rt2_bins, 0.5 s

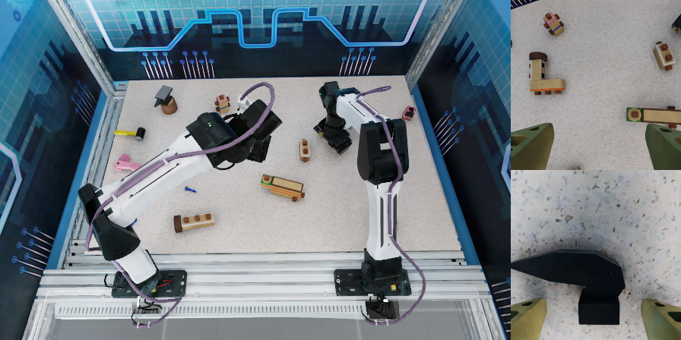R 460 -248 16, 9 -10 -99, -81 -58 -2, 69. L 290 33 284, 64 -6 -76, -24 -96 -13, 66. Camera -165 -2 933, 49 1 -87, -1 -100 -2

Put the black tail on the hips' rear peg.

0 128 128 128 128 128 128 66 128 128 128 128 128 128 73
